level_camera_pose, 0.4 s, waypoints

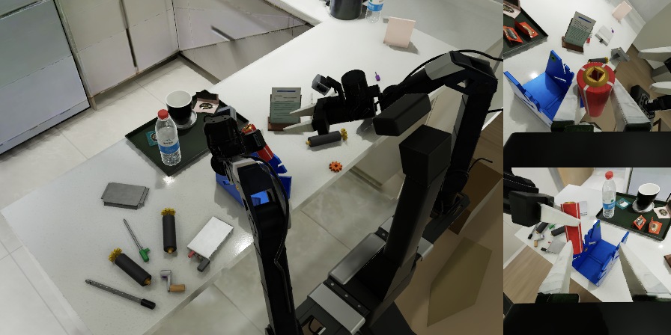R 102 848 901, -92 36 13, 20 15 97, 60. L 2 871 871, 37 38 85, 84 -54 -12, 36. Camera 1148, 0 75 66, 100 0 0
R525712475408536513520515597060 L500718468537538585584446488036

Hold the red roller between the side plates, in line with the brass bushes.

R519717465407537506512516598060 L500717468537538585584446488022
